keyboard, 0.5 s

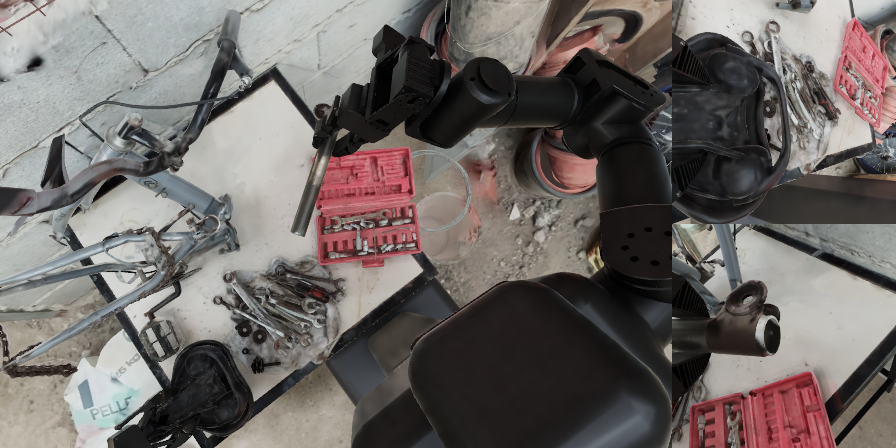R -16 699 263, -52 85 -11, 84 48 -24, 27. L -296 858 -217, 58 64 51, 55 16 -82, 54. Camera 965, 0 99 17, 100 0 0

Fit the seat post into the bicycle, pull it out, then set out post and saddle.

R> x27 L> f15 w1 x41
